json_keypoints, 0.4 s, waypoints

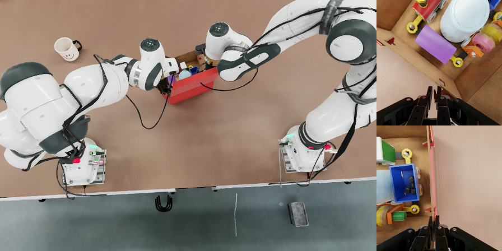R 326 -119 81, -1 0 -100, 31 -95 0, 6. L 266 124 81, -4 -2 -100, -55 -83 4, 12. Camera -255 16 1139, 31 0 -95, -6 -100 -1
{"right": {"points": [326.5, -118.4, 201.0, 321.6, -106.2, 81.0, 329.6, -131.1, 81.0]}, "left": {"points": [270.3, 126.2, 201.0, 256.8, 110.9, 81.6, 274.4, 137.5, 80.5]}}

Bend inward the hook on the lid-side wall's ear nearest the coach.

{"right": {"points": [324.9, -118.7, 200.0, 320.6, -108.7, 80.1, 326.6, -127.8, 80.0]}, "left": {"points": [271.8, 125.6, 221.4, 259.1, 111.1, 101.9, 276.4, 137.3, 101.0]}}
